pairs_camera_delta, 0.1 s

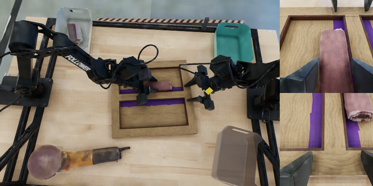R 199 0 817, -72 29 63, -6 -93 36, 56. L 62 -32 823, 82 15 55, 6 93 -35, 38. Camera 795, 1 -36 -93

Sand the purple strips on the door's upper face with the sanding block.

R: grip=-1 | L: position x=-16 y=+1 z=-1 rotation rx=-0.2 ry=-0.6 rz=+0.2 grip=-38
